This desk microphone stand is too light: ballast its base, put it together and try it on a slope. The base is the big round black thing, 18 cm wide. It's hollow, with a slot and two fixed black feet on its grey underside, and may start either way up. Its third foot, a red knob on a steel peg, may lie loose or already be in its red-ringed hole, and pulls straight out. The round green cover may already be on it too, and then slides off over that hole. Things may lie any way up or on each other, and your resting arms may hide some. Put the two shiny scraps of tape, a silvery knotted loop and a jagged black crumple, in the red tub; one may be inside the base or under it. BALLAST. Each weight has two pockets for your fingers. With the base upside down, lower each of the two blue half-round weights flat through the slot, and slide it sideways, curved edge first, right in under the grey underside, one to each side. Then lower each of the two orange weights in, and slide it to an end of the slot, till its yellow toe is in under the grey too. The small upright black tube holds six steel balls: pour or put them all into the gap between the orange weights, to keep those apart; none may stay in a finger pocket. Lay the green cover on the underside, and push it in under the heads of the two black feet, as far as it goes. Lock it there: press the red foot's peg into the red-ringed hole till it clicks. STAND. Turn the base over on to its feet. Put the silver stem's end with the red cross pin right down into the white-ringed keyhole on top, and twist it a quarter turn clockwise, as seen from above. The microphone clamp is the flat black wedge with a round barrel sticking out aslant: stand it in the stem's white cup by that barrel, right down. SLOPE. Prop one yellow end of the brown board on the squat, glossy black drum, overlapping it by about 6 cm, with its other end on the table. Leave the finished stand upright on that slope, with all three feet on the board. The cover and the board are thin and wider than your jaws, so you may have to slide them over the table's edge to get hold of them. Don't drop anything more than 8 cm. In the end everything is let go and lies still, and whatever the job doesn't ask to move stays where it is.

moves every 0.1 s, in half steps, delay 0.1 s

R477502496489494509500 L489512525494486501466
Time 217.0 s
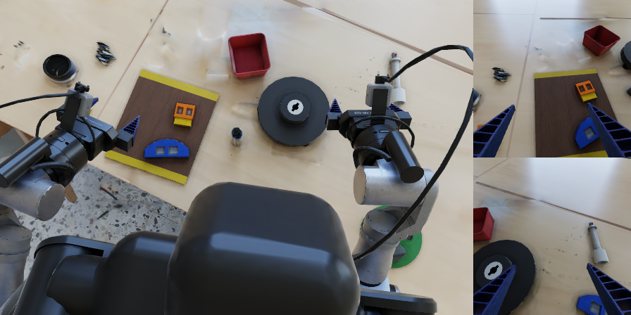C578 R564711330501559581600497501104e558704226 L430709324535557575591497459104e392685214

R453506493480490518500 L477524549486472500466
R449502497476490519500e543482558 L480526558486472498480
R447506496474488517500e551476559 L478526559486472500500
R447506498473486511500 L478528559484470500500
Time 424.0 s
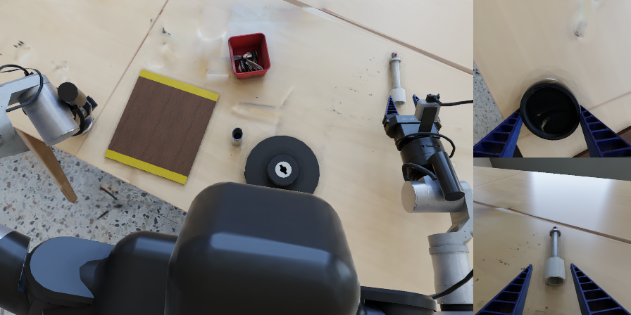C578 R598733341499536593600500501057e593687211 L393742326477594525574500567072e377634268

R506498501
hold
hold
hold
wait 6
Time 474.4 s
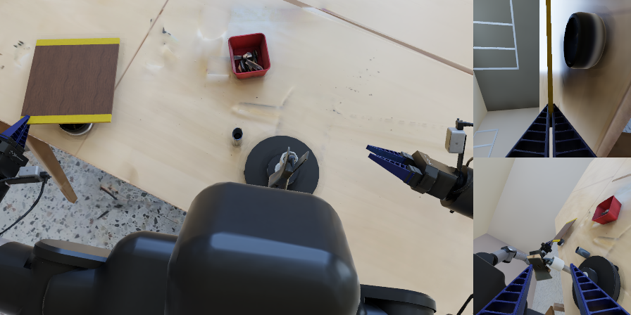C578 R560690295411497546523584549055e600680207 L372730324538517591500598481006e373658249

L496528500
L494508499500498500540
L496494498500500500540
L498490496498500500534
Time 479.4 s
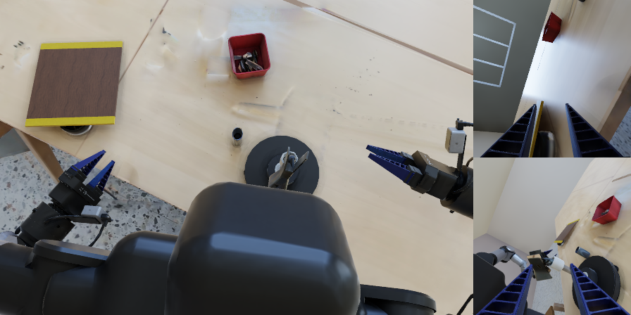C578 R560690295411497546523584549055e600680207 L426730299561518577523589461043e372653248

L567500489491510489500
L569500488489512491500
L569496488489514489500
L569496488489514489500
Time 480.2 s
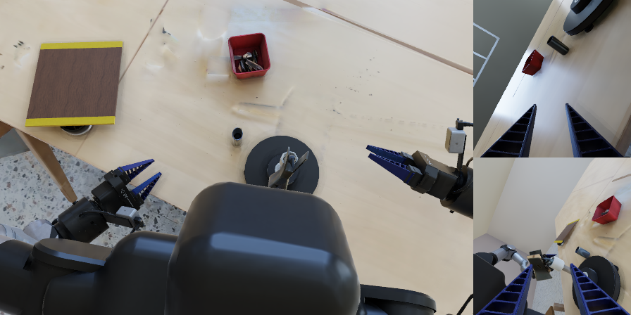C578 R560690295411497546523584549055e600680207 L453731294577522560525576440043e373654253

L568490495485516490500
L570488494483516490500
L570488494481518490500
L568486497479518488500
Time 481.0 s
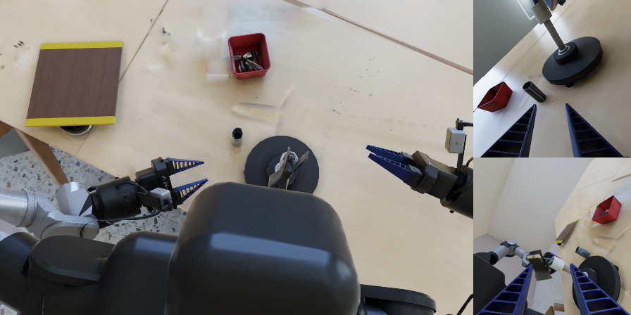C578 R560690295411497546523584549055e600680207 L483726291593523528515545412043e379654267

L565480507477522490500
L563480509475522491500
L562480511475520491500
L560482512475520491500
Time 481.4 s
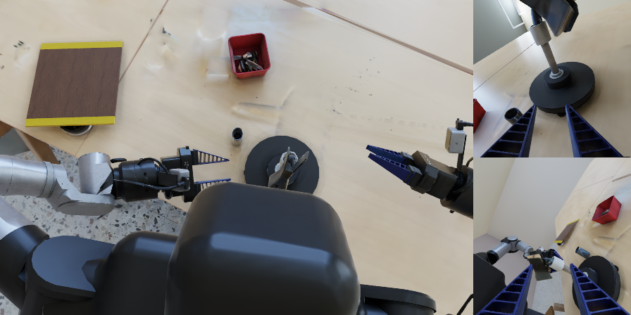C578 R560690295411497546523584549055e600680207 L495722292597520511505527404043e385654276

L533488510487512495500
L527490511491510495500e520508518
L535490506483512494500e526512521
L538484514485510494500
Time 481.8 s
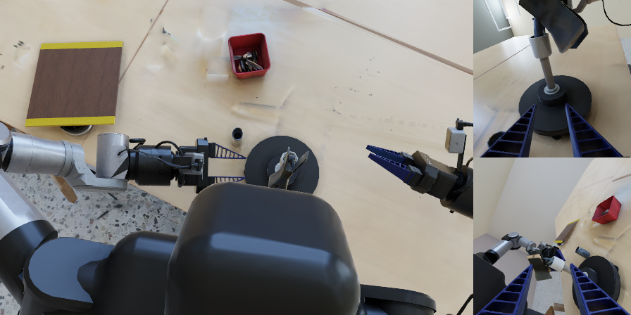C578 R560690295411497546523584549055e600680207 L503720292599516499496513401043e392655283

L519490510494506497500
L515494506494506497500
L517494506492506497500
L519492508494506497500e511512505
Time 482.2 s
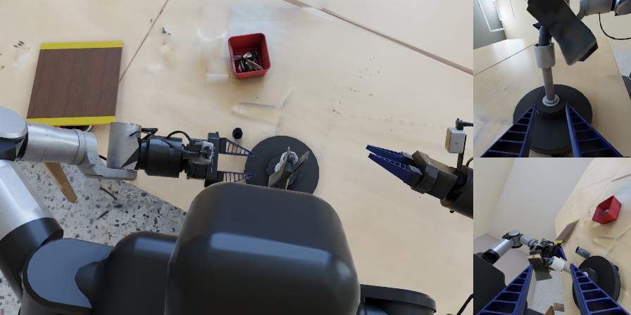C578 R560690295411497546523584549055e600680207 L508718293599512493492507401043e397656287

L513494505494506497500e506516499
L511496509496502496500
L509496507496502498500
L509496505496504498500
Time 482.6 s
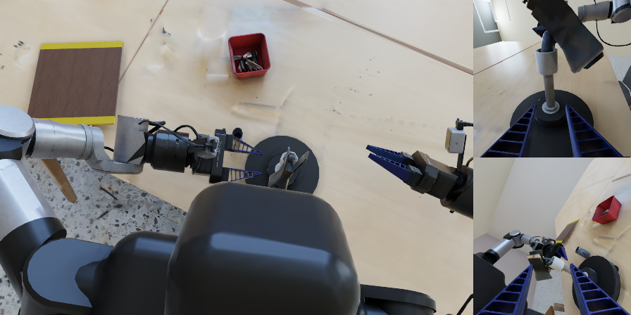C578 R560690295411497546523584549055e600680207 L510717294599510489489502401043e399658288

L509494505
L509496505498502498500e504510500
L506496503e500510496
L503500506
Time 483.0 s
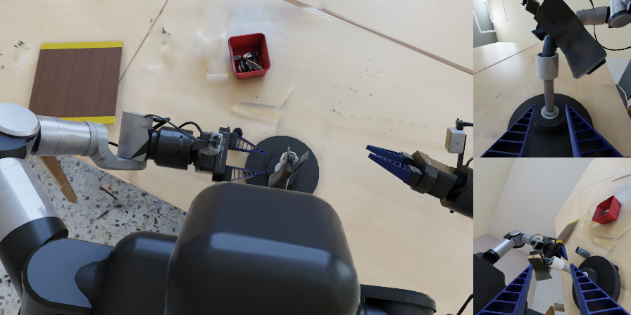C578 R560690295411497546523584549055e600680207 L512716294599509487487500401043e400658288

L500500504
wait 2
L520502502
L540504500498502500500
L530500501
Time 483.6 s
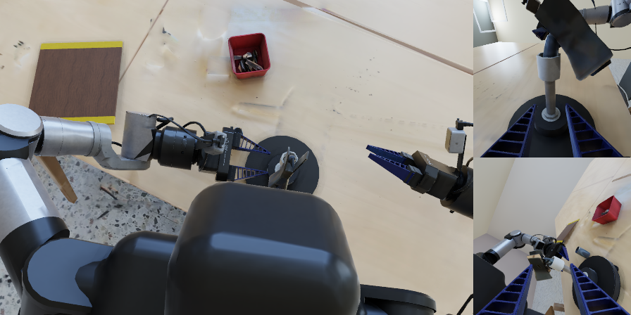C578 R560690295411497546523584549055e600680207 L516717293599509486486499401043e402660289

L523500506
L526502503
L528500499
L514500502
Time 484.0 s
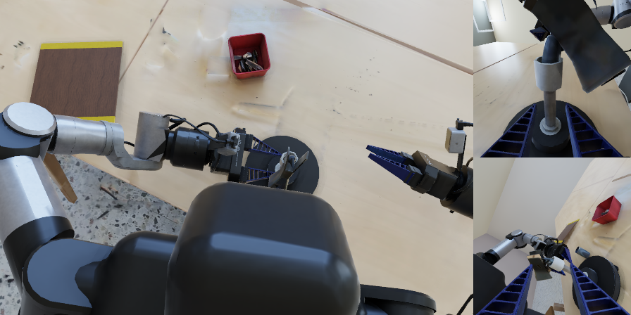C578 R560690295411497546523584549055e600680207 L522717293599509486486499401043e406662290

L510500503
L512500503
L512500503
L510500503
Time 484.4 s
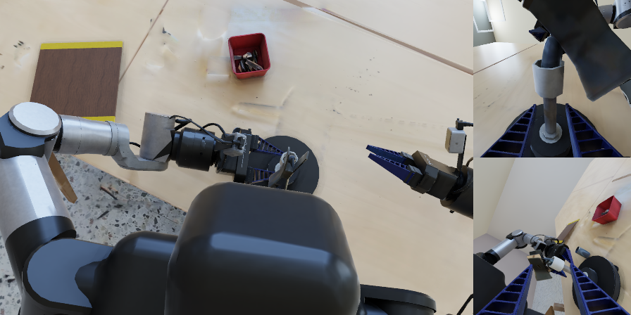C578 R560690295411497546523584549055e600680207 L524717293599509486486499401043e407663291

L510502503
L510500501
L508500503
L506500503
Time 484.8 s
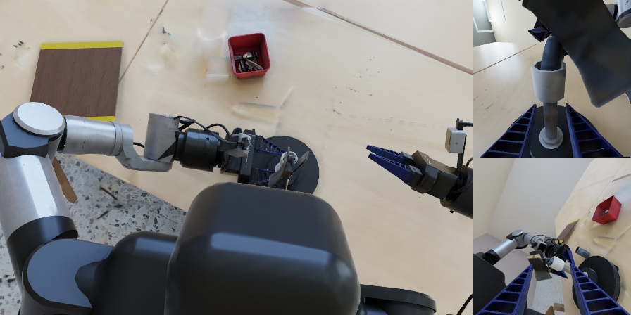C578 R560690295411497546523584549055e600680207 L526717293599509486486499401043e408664291

L504500504500498500460
L502500504502498500460
L500498500500500500473
L500498500500500500484
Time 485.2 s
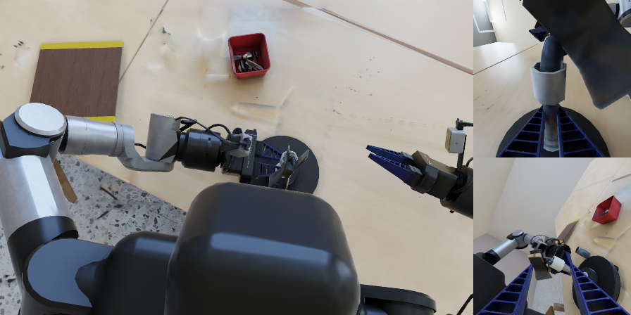C578 R560690295411497546523584549055e600680207 L526717293599509486486500401018e409664291

L500500500500500500484
L500500502500500500484
hold
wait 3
L494456501
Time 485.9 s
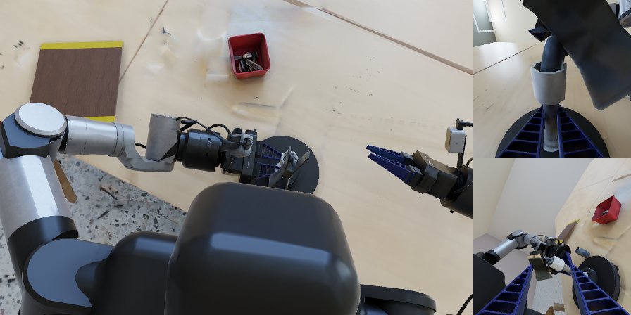C578 R560690296411497546523584549055e600680207 L526718293599509486486499401018e407662291

L488414499502500498490
L475404495503500490490
L465418490504500485490
L450446501503496490490
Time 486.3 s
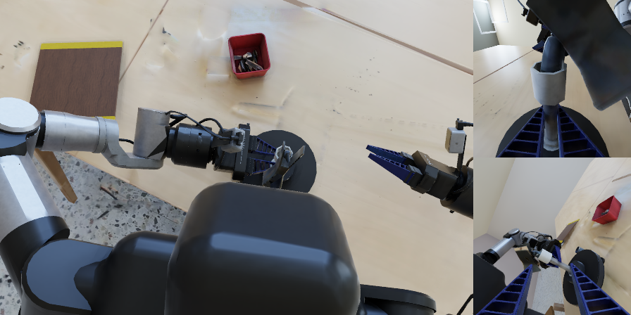C578 R560690296411497546523584549055e600680207 L519705293599508488488501401018e400655289

L447452510501494490490
L445456516499494490490e466462482
L444462520499494490490e470464483
L445468526497492492490
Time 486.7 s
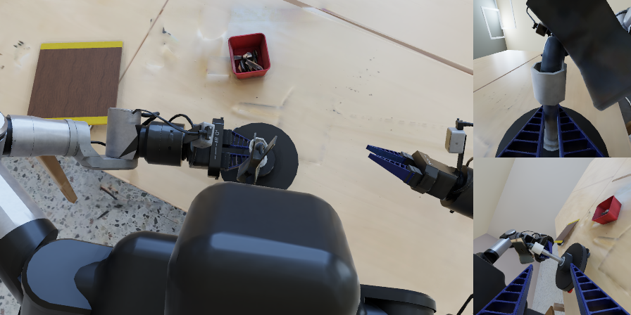C578 R560690296411497546523584549055e600680207 L507699297600504494494501400018e391649284

L445472530497490494490
L443476532497490494490
L443478532495490494490
L443482532496490496490
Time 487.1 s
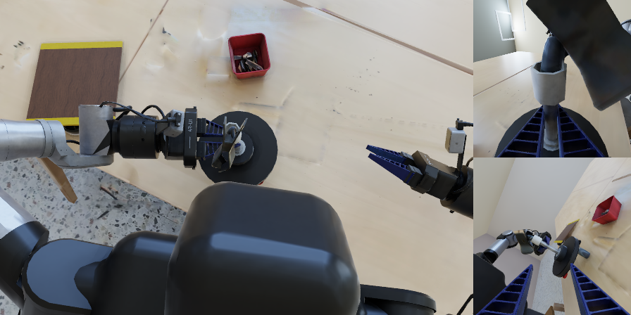C578 R560690296411497546523584549055e600680207 L494697304600502502502498400018e386643280

L443482534498490496490
L443482534498488496490
L441484535498488496490
L442484537496488496490
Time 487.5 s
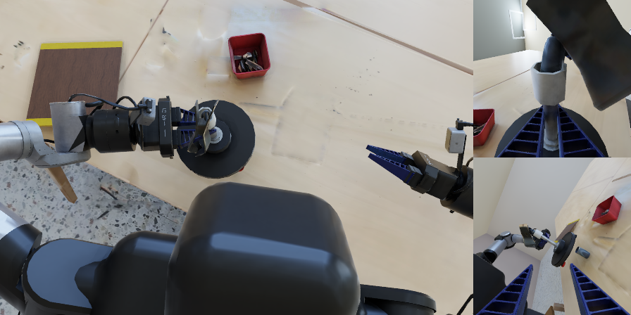C578 R560690296411497546523584549055e600680207 L482696311599502510510495401018e382640275

L444486538496488498490
L444486538496486498490
L442486539498486496490e485496477
L442488539498488496490e488498479
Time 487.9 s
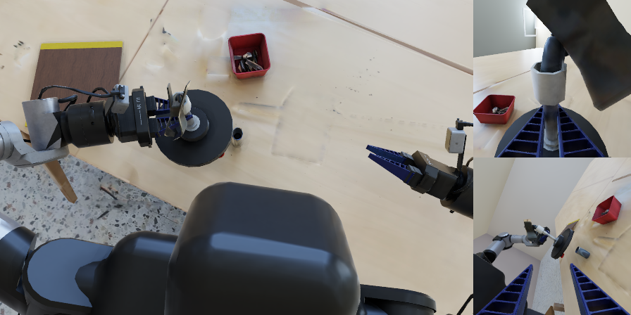C578 R560690296411497546523584549055e600680207 L469696319598504520520491403018e380637272

L444488540498488498490
L444486540498486500490
L442486541498486498490
L442490539498486498490
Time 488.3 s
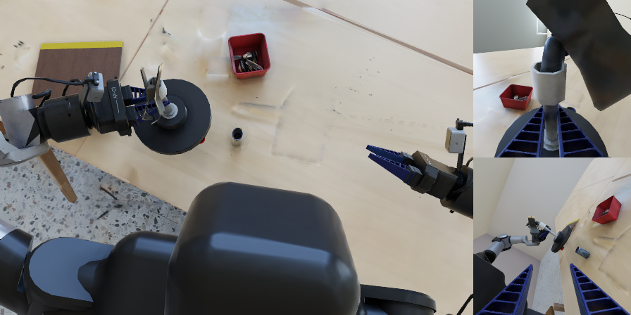C578 R560690296411497546523584549055e600680207 L457696326596506529530488405018e378636269

L442492539498486500490
L440492539498484500490
L440492539498484500490
L442494537498486500490
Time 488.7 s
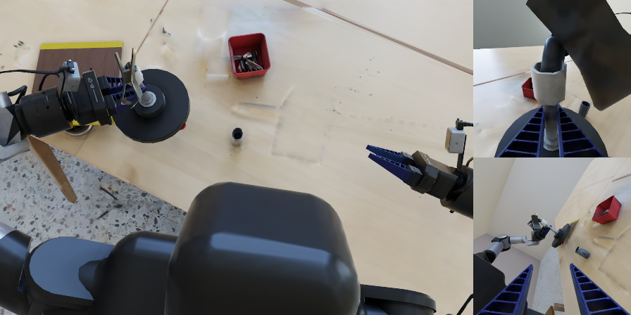C578 R560690296411497546523584549055e600680207 L442697335591510540541485410018e377636267

L442492539498484500490
L440494541498484500490
L440494539500484502490
L440496539500484502490
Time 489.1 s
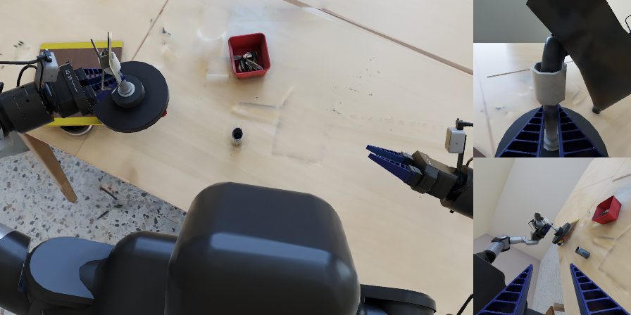C578 R560690296411497546523584549055e600680207 L430699342585513550552484416018e376636266

L440496539498484502490
L440496539498484502490
L442496539500482502490
L440498539500482502490
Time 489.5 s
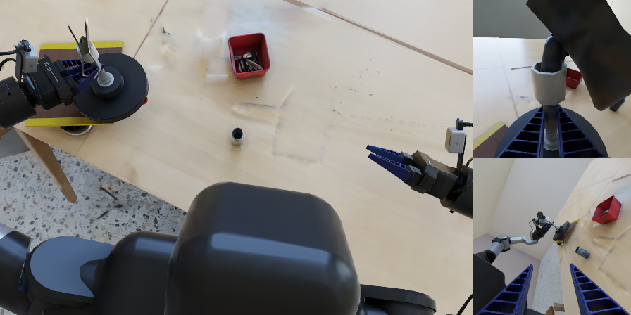C578 R560690296411497546523584549055e600680207 L418701349579517559561484423018e376637266

L440500539500484502490
L438500539500482504490
L442498537500482504490
L464494524502490502490
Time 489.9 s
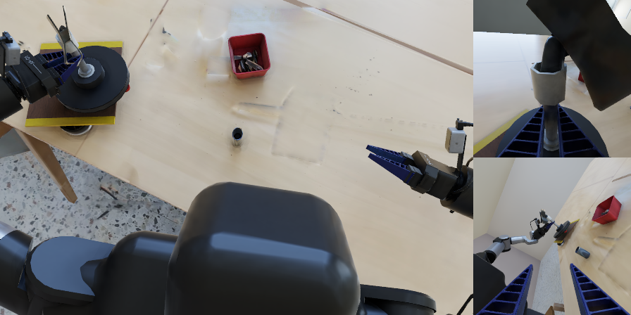C578 R560690296411497546523584549055e600680207 L406703355570522568571485431018e377639267

L470492521502492500490
L466492524500490500490
L464492524502490502490
L474490519504492502490
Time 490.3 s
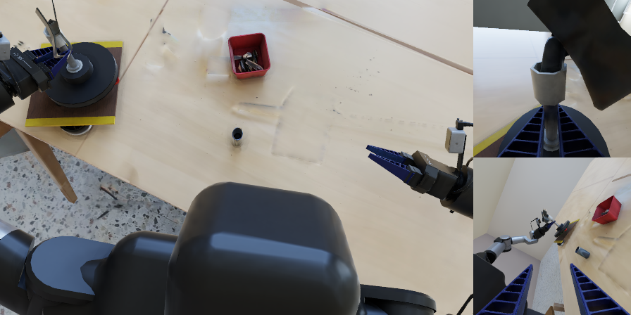C578 R560690296411497546523584549055e600680207 L399705359566524572575486436018e377640268

L483494514502494500490
L487498513
L487498513504496498490
L489494511
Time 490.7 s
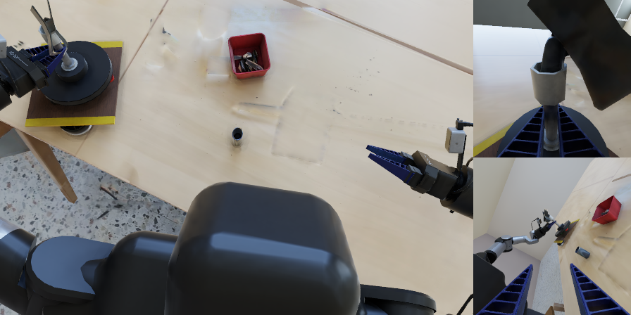C578 R560690295411497546523584549055e600680207 L396707360563525573577486438018e378642268

L493492509504498500490
L495490511
L493492511504496500490
L491492509
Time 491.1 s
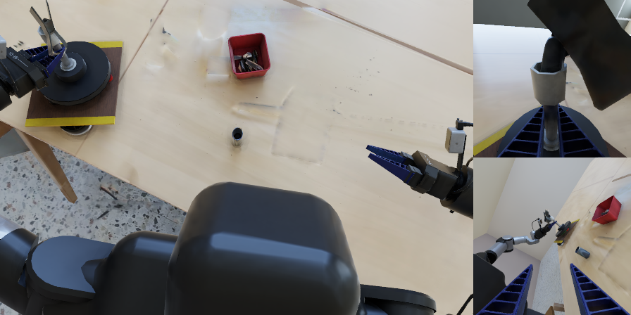C578 R560690295411497546523584549055e600680207 L395709361562525574578487439018e378644269

L493490509
L497486508
L499484508
L501482508
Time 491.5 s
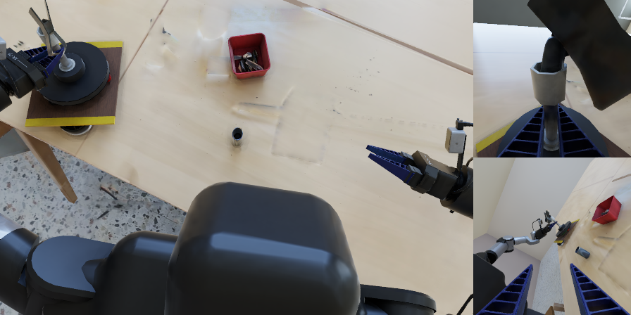C578 R560690295411497546523584549055e600680207 L394710361561525575579487440018e379645269

L501482506
L501482506
L501482508
L499482508
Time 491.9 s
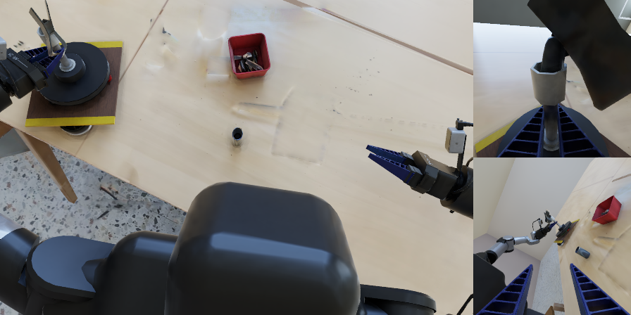C578 R560690295411497546523584549055e600680207 L394710361561525575579487440018e379646269

L499482508
L499488508
L501494506
L501492506
L499490508
L499492508
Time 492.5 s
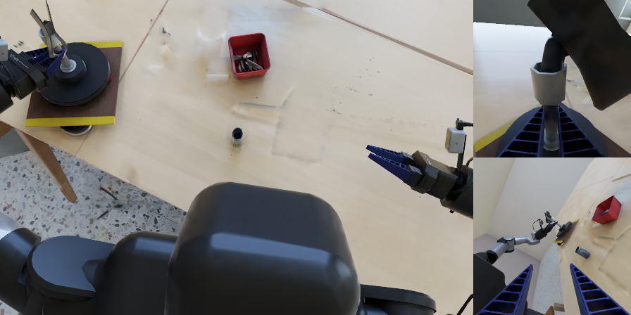C578 R560690295411497546523584549055e600680207 L394711362562525575579487440018e379647270

L501494506
L500498504
L500502502
L500504502
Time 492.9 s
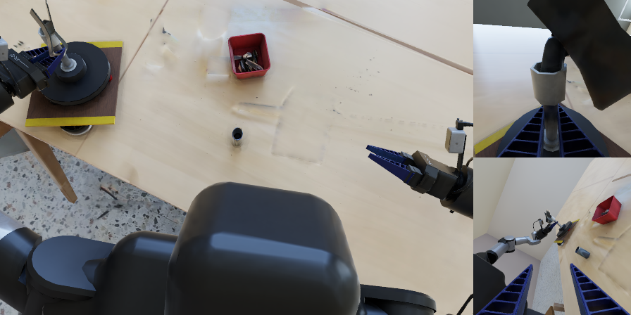C578 R560690295411497546523584549055e600680207 L394711362562524575579487440018e380648270

L500502502500500500529
L500502502500500500528
L500500500500500500521
hold
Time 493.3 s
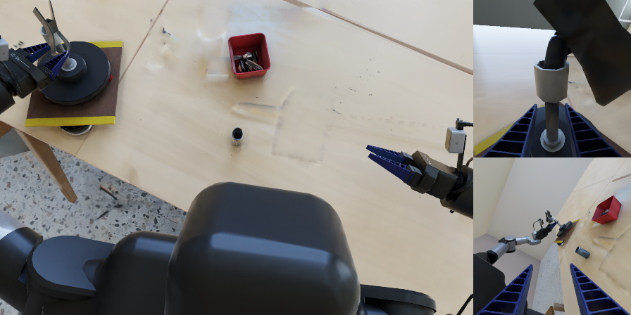C578 R560690295411497546523584549055e600680207 L394712363562523575579487440044e380649270

hold
hold
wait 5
L486496483
L472490467
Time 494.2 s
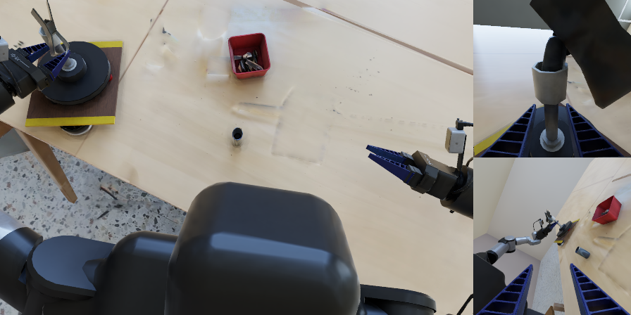C578 R560690295411497546523584549055e600680207 L394711361562523575578487439044e379648269

L463488458
L465488460
L481496476
L484496480
